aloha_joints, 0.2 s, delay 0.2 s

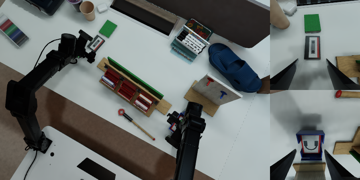R joints 9 116 94 -67 1 -162, 390 -241 55, 0 -1 -100, 16 99 -1, 74. L joints 8 116 79 -12 11 14, 518 347 38, 64 -10 -77, -15 -99 0, 74. Camera 248 -73 1126, 17 10 -98, 48 -87 0
[0.147, 2.020, 1.375, -0.212, 0.199, 0.245, 0.85, 0.162, 2.022, 1.649, -1.164, 0.017, -2.823, 0.85]

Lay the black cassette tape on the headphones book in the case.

[0.144, 2.066, 1.394, -0.176, 0.204, 0.248, 0.85, 0.162, 2.022, 1.649, -1.165, 0.017, -2.823, 0.86]
